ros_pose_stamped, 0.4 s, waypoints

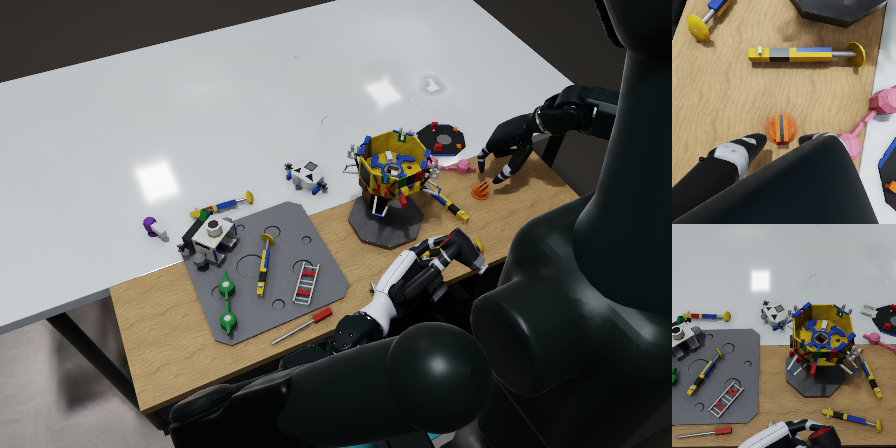R 448 -281 46, -6 42 -91, 98 21 3, 29, tips -29 56 214, -22 101 207, -28 67 143, -46 80 131, -69 89 130. L 243 -21 206, 4 -86 52, 74 -33 -59, 42, tips 5 60 219, 0 122 214, 16 73 153, 34 84 140, 58 94 142. Camera -140 383 901, 56 -28 -78, -45 -89 0
right_pose: {position: {x: 0.4481, y: -0.2812, z: 0.0458}, orientation: {x: -0.611, y: -0.761, z: -0.149, w: 0.159}}
right_gripper: {position: 0.0285}
right_thumb: {thumb_x: -0.0292, thumb_y: 0.0563, thumb_z: 0.2145}
right_index: {index_x: -0.0220, index_y: 0.1010, index_z: 0.2075}
right_middle: {middle_x: -0.0279, middle_y: 0.0667, middle_z: 0.1430}
right_ring: {ring_x: -0.0458, ring_y: 0.0801, ring_z: 0.1310}
right_little: {little_x: -0.0691, little_y: 0.0894, little_z: 0.1297}
left_pose: {position: {x: 0.2427, y: -0.0206, z: 0.2062}, orientation: {x: 0.184, y: 0.457, z: -0.793, w: 0.358}}
left_gripper: {position: 0.0424}
left_thumb: {thumb_x: 0.0053, thumb_y: 0.0602, thumb_z: 0.2191}
left_index: {index_x: 0.0002, index_y: 0.1220, index_z: 0.2141}
left_middle: {middle_x: 0.0157, middle_y: 0.0733, middle_z: 0.1526}
left_ring: {ring_x: 0.0342, ring_y: 0.0840, ring_z: 0.1403}
left_little: {little_x: 0.0582, little_y: 0.0943, little_z: 0.1422}

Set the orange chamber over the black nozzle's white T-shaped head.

right_pose: {position: {x: 0.4479, y: -0.2815, z: 0.0457}, orientation: {x: -0.613, y: -0.760, z: -0.150, w: 0.157}}
right_gripper: {position: 0.0255}
right_thumb: {thumb_x: -0.0291, thumb_y: 0.0555, thumb_z: 0.2146}
right_index: {index_x: -0.0220, index_y: 0.1014, index_z: 0.2076}
left_pose: {position: {x: 0.2503, y: -0.0168, z: 0.1995}, orientation: {x: 0.038, y: 0.469, z: -0.823, w: 0.318}}
left_gripper: {position: 0.0000}
left_thumb: {thumb_x: 0.0052, thumb_y: 0.0600, thumb_z: 0.2191}
left_index: {index_x: 0.0002, index_y: 0.1221, index_z: 0.2141}
